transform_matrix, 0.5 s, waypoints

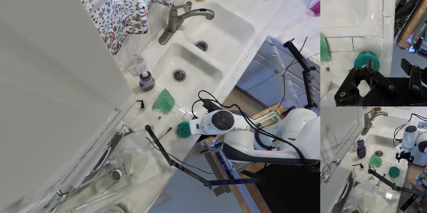R 221 330 113, -2 -3 -100, -91 -42 3, 72. Camera 280 555 977, 17 -10 -98, -46 -89 1
matrix: 0.421 -0.907 -0.021 0.221 -0.907 -0.420 -0.025 0.330 0.014 0.030 -0.999 0.113; gripper: 0.072

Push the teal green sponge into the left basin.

matrix: 0.820 -0.572 -0.003 0.201 -0.572 -0.820 0.001 0.432 -0.003 0.000 -1.000 0.094
